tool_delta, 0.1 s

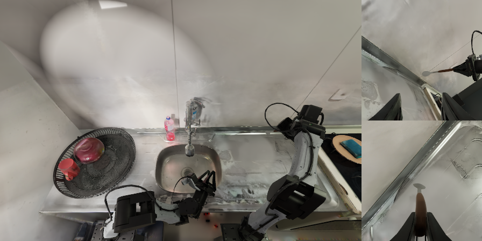R 504 608 462, 24 75 62, 66 34 -67, 11. L 117 696 274, 49 -15 86, 44 -81 -40, 39. Camera 1013, -3 75 66, 100 3 0

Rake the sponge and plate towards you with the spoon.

R460478495504487505489 L506505499496495519501
